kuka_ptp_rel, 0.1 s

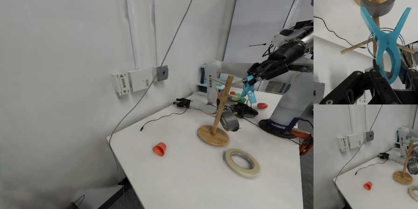R joints -27 9 -3 -116 56 121 -108, 606 -172 323, 49 53 -69, -73 69 2, 33. Camera 519 411 454, 71 -54 -45, -63 -77 -6

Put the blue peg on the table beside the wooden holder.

PTP_REL {A1 -0.17, A2 -0.18, A3 -0.16, A4 -0.06, A5 -0.14, A6 -0.29, A7 -0.06}
GRIP(0.0)
